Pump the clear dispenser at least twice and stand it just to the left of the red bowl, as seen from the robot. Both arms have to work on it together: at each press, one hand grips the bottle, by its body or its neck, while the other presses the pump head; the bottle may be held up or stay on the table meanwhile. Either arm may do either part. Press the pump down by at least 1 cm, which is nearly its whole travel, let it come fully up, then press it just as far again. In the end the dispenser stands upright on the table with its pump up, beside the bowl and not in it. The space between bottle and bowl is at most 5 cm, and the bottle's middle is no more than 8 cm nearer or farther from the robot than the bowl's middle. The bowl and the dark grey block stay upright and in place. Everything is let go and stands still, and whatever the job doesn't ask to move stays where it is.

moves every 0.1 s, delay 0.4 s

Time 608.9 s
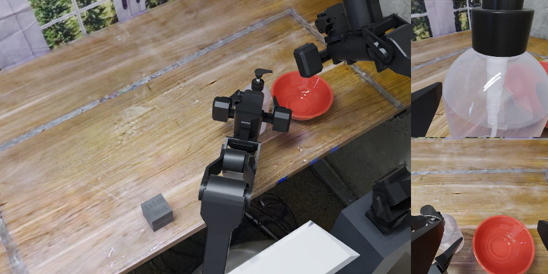C554 R556685446459564565584500554086 L532727448522518596597500478086

L500505499
L500505499
L500504499499500501500
L499506498498500501500
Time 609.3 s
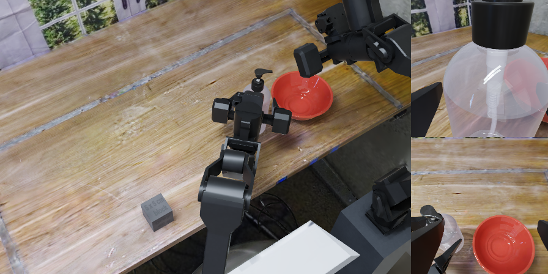C554 R556685446459564565584500554086 L532728447522521595597500478086

L500506498
L500504499498500500500
hold
hold
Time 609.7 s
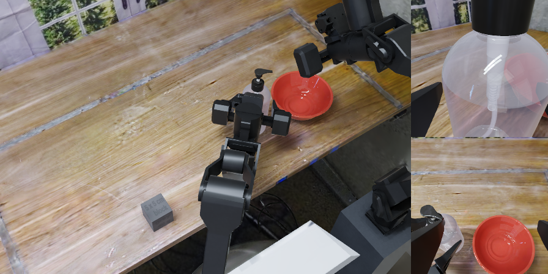C554 R556685446459564565584500554086 L531730447522523595597500478086

L500499500500500500460
L500499500500500500460
L500500500500500500460
L500500500500500500460
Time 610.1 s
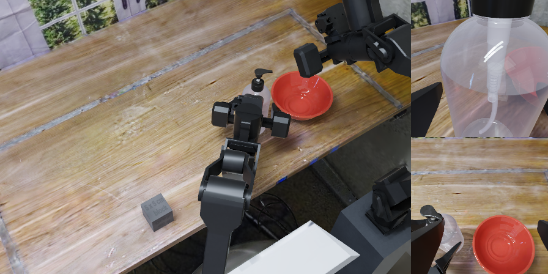C554 R556685446459564565584500554086 L531731446522525594597500478086

L500500500500500500460
L500500500500500500460
hold
hold
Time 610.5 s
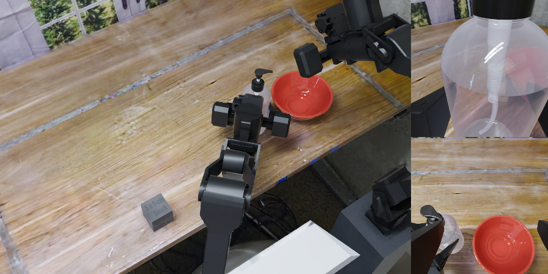C554 R556685446459564565584500554086 L531731446522525594597500478060

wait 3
R500499500500500500460
R499500500500500500460
R500500500500500500460
R500501500500500500460
R500501500500500500471
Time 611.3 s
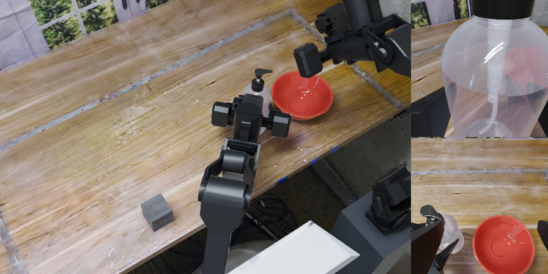C554 R556685446459564565584500554079 L531731446522525594597500478060

R500501500500500500483
hold
hold
hold
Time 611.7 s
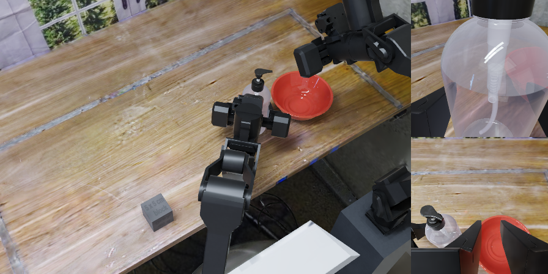C554 R556685446459564565584500554008 L531731446522525594597500478060

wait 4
R497501499498500501500
R490504497494501503500
R480506494489503506500
R473509490485504507500
R470512487482505507500
R469512486482506507500
R471511486484506506500
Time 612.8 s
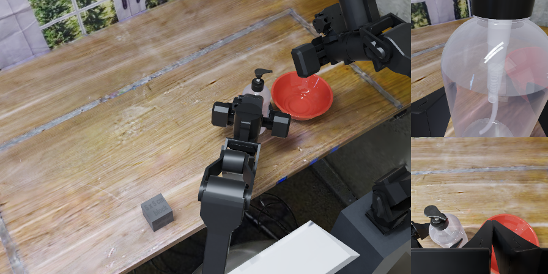C554 R554686446458566562585504553000 L531731446522525594597500478060

R477510487487505503500
R486506491491503502500
R495502496496501501500
hold
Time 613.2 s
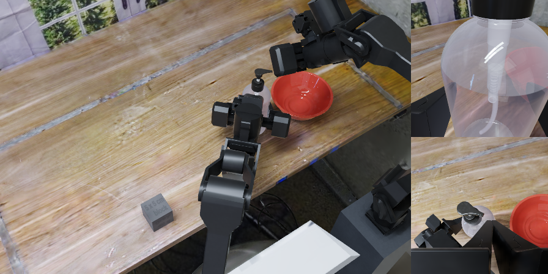C554 R542690440456575549587524543000 L531731446522525594597500478060

hold
hold
hold
R495503504
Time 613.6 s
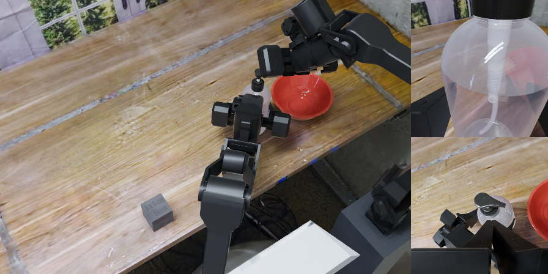C554 R537692437456579543588530536000 L531731446522525594597500478060

R491505507
R490507509
R490505508
R490506508
R490506508
R490507509
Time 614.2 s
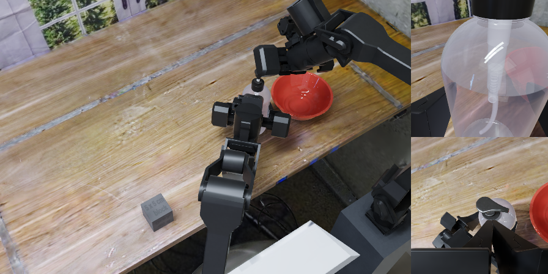C554 R535694439456579543588530536000 L531731446522525594597500478060

R491506508
R494508506
R496512504
R497515503
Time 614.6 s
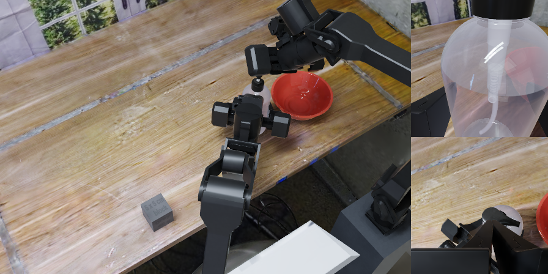C554 R531696442456579542588530537000 L531731446522525594597500478060

R497513502
R499515501
R500518500
R501519500
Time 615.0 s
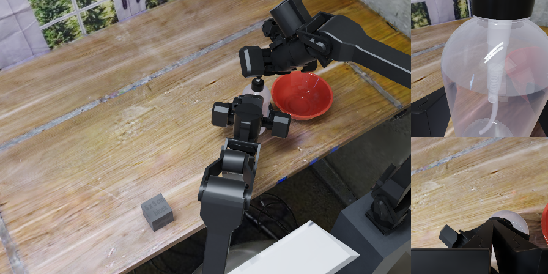C554 R528699444455578543588530537000 L531731446521525594598500478060

R501518500
R501515500
R501511499
R502510499498499497500
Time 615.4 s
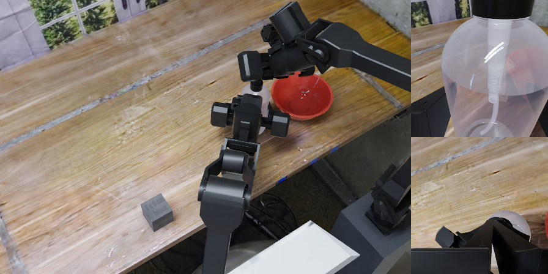C554 R528702445454577544587531538000 L531731447521525594598499479060

R502510499498500497500
R501503499
R501497499
R502493500
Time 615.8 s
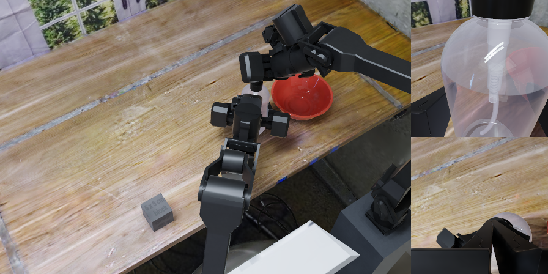C554 R528702445452575546586532538000 L531731447521525595598499479060

R501492500
R500491500
R500489500
R501488500
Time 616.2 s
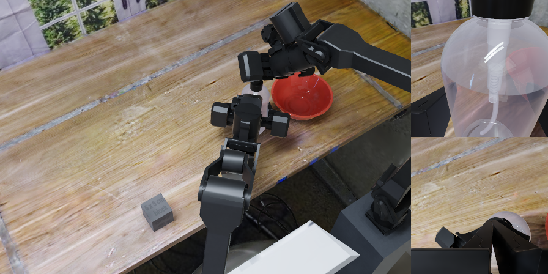C554 R528702445454577544587530538000 L531731447521525595598500479060

R501490501
R500493500 L498500501
hold
R500505500
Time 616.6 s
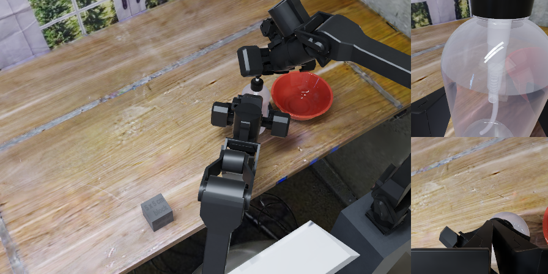C554 R528699445456579543588529537000 L531731446521525594598500478060

R500509500
R501510501
R501508500
R500507500
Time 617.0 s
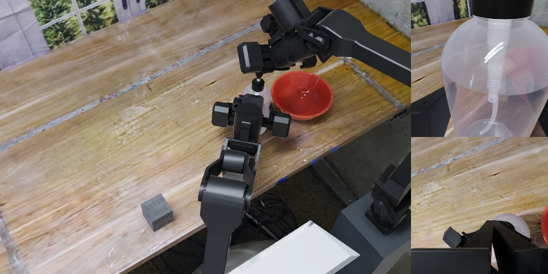C554 R528697445456579542588529537000 L532731446522525594597500478060

R500508500
R501509500
R501509500
R501510500
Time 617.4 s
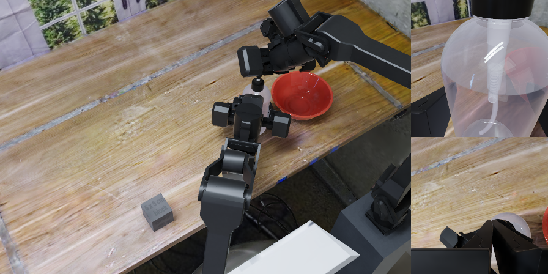C554 R528699445455578543588530537000 L532731446522525594597500478060

R501509499
R501510500
R501510500
R501510500
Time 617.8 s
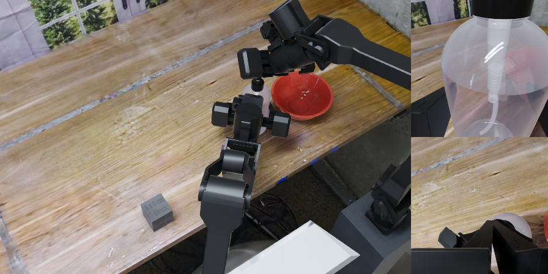C554 R528701445455578544588530538000 L531731446522525594597500478060

R501510499
R501510499
R502511500
R502513500
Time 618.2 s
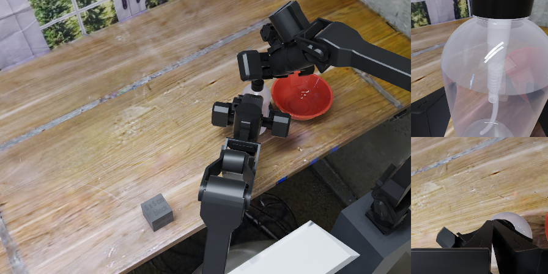C554 R527702445454577544587530538000 L531731446522525594597500478060

R502514499
R501512499
R501510499
R502508499
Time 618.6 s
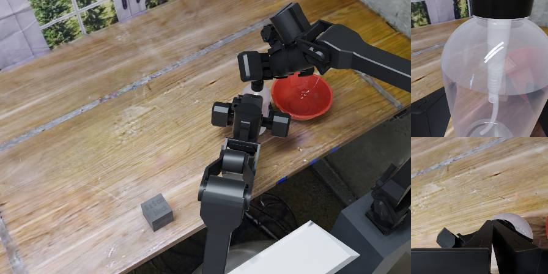C554 R527702445453576545587531538000 L531731446522525594597499478060

R502509499
R502509499
R502509499
R502509499
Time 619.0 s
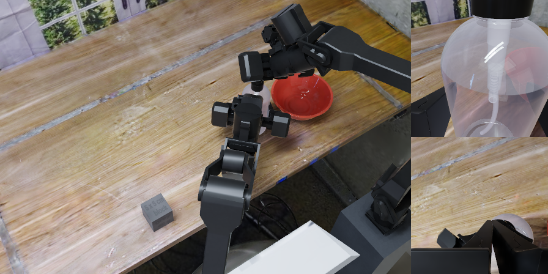C554 R527702445452575546587532539000 L531731446522525594597500478060

R501509499
R502509499
R502508499
R502509499
R501509499
R502509499
R502508499
R502503499
R502496499
R501492499
R501493499
R501490500
R501489500
R501489500
R501487500
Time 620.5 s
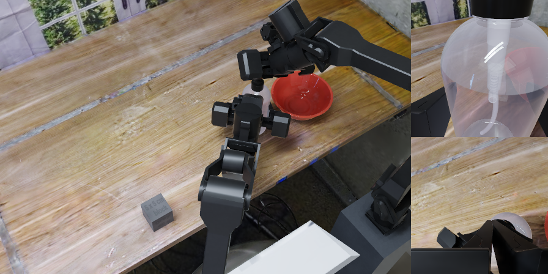C554 R528701445454577544588530538000 L531731446522525594597500477060

R503486498 L499501500500499500526
R504487495 L500500499500500500526
R506488494 L500499500500500500525
R505489496 L500501500
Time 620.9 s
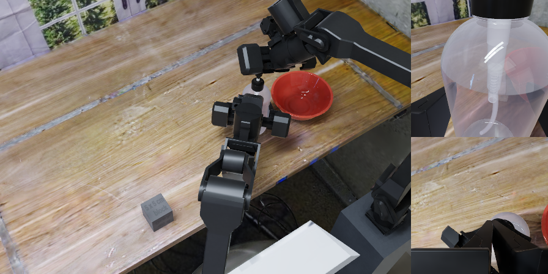C554 R528697445456579542588529537000 L531731446522525594597500477060

R505492497500500500540 L499497495
R504493497500500501540 L498492491
R504494496500500501534 L497491489
R504495497500500500512 L497490489
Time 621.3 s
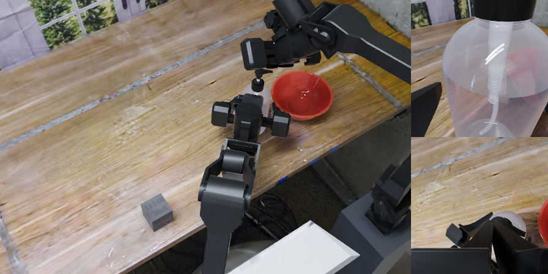C554 R529692443456579542588529537000 L531731446521525594598500478087

R503495497 L497491488
R503494497 L497491488
R503494496 L497491489
R504494497 L497492490
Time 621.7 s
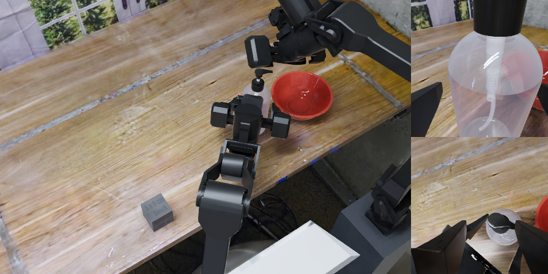C554 R531690442456579542588529537044 L531728443521525595598500478086

R503495497501500500540 L498493491
R503495498501500500540 L498494491
R503496498500500500529 L498494492
R503497498500500500507 L498494493
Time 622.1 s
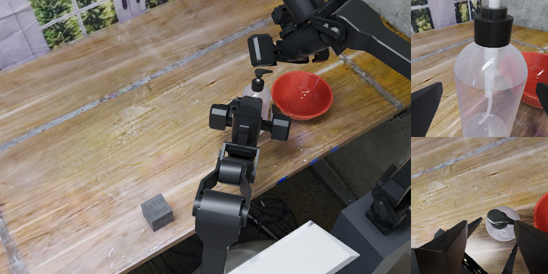C554 R532688441456579542588529537042 L530724439521525595598500478086

R502496498 L498495494
R502496499 L499495494
R502497499 L499496495
R502498499 L499496495
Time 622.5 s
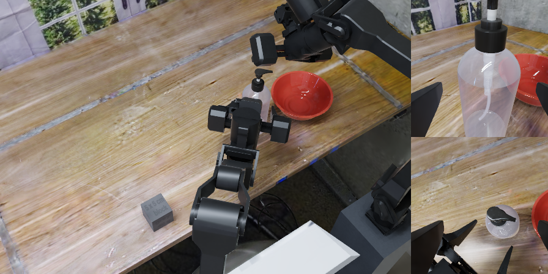C554 R533686440456579542588529537086 L529721435521525595598500478086

R501498499 L499497495
R501498499 L499498496
R501497499 L499498496
R502498499 L499497496
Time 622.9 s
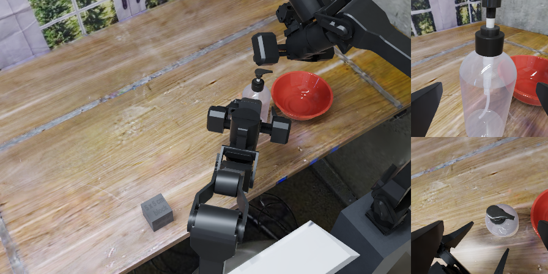C554 R534685439456579543588529537086 L529719433521525595598500478086

R501497498 L499497496
R501498499 L499498497
R501498499 L499498497
R502499499 L499497496
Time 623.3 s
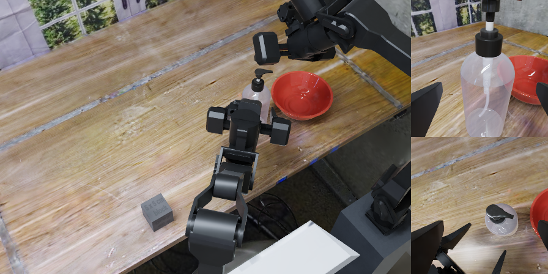C554 R534685439456579543588529537086 L528718432521525595598500478086

R501498499 L499497496
R501498499 L499498496
R501498499 L499497497
L500499498
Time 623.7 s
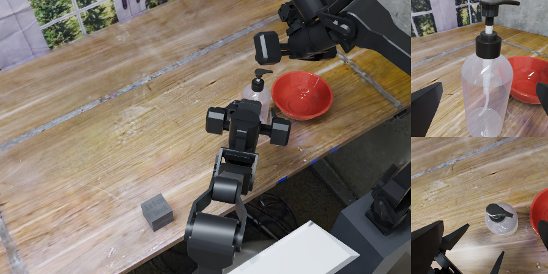C554 R535684438456579543588529537086 L528717431521525595598500478086

hold
hold
hold
hold
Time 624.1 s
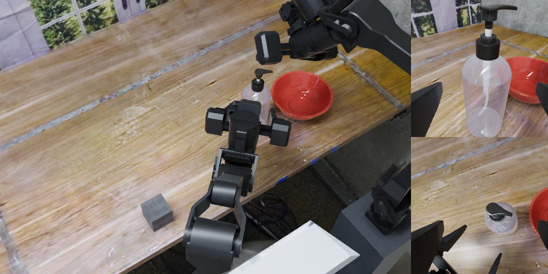C554 R535683438456579543588529537086 L528716429521525595598500478086

hold
hold
hold
hold
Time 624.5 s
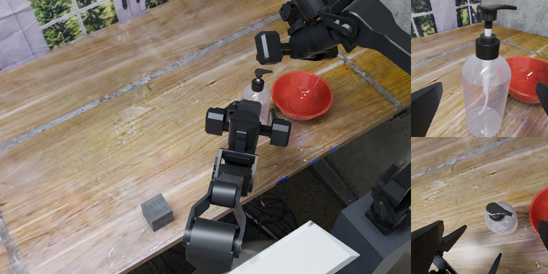C554 R535683438456579543588529537086 L528716429521525595598500478086

hold
hold
hold
hold
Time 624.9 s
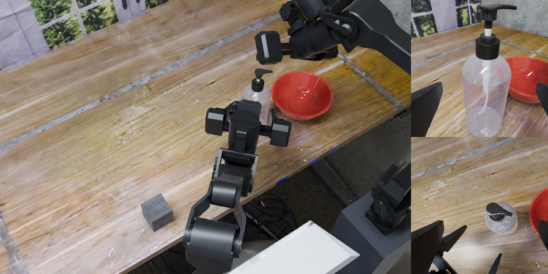C554 R535683438456579543588529537086 L528716429521525594598500478086

hold
hold
hold
hold
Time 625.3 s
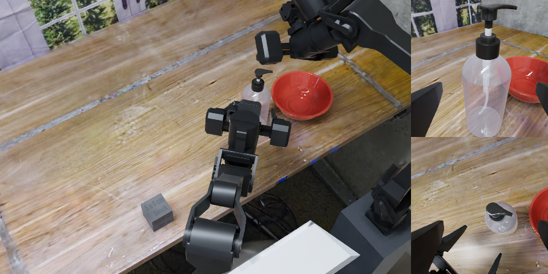C554 R535683438456579543588529537086 L528716429521525594598500478086

done
